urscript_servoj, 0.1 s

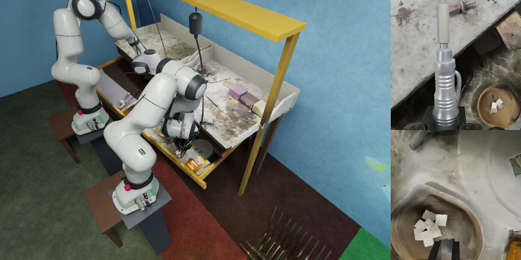R joints 7 48 10 -136 -33 173 21, 346 -119 -158, -16 3 -99, 42 -90 -9, 14. L joints 39 19 -46 -149 41 169 -4, 454 166 51, 15 -14 -98, -64 -77 1, 25. Camera -116 -854 1001, 42 53 -74, 78 -62 0
servoj([0.1154, 0.8370, 0.1750, -2.3748, -0.5680, 3.0272, 0.3699]) # right
rq_move(216) # right
servoj([0.6894, 0.3311, -0.8070, -2.6021, 0.7075, 2.9530, -0.0613]) # left
rq_move(183) # left

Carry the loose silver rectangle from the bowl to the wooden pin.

servoj([0.1127, 0.8264, 0.1803, -2.3815, -0.5669, 3.0256, 0.3706]) # right
rq_move(247) # right
rq_move(255) # left
